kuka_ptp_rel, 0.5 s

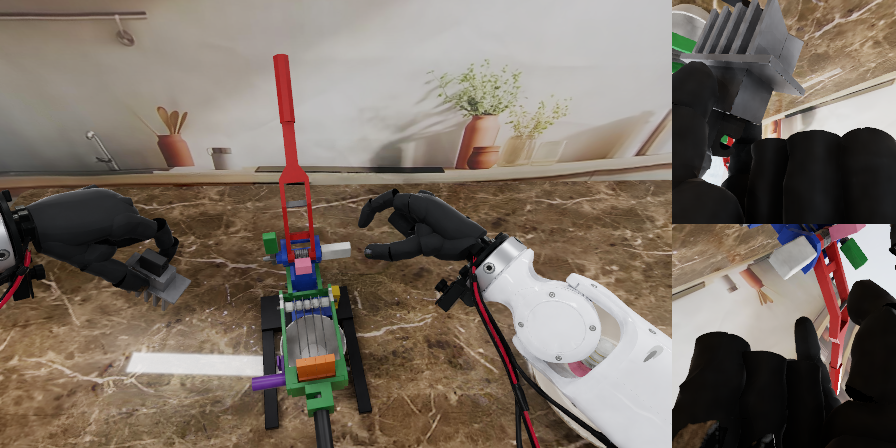R joints -67 -52 50 -87 -7 -19 -3, 504 -55 234, -12 99 -5, -99 -12 -2, 34, tips 0 -126 201, 12 -166 192, -25 -133 94, -8 -135 88, 8 -125 80. L joints 68 -23 -58 -101 23 -23 -17, 451 218 231, -24 -59 -77, 95 -31 -5, 23, tips -6 132 199, 2 160 189, -23 131 94, -13 128 84, 4 124 76. Camera 160 -10 625, 69 0 -73, 0 -100 0

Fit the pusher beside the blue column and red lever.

R: PTP_REL {A1 -6.03, A2 -4.46, A3 2.35, A4 2.29, A5 9.71, A6 -10.57, A7 -4.59}
R: GRIP(46.3)
R: SET_thumb({thumb_x -4.9, thumb_y 5.2, thumb_z 2.1})
R: SET_index({index_x -3.3, index_y -6.1, index_z 3.2})
L: PTP_REL {A1 4.97, A2 -4.37, A3 -2.01, A4 -0.33, A5 -10.43, A6 0.58, A7 8.87}
L: GRIP(0.0)
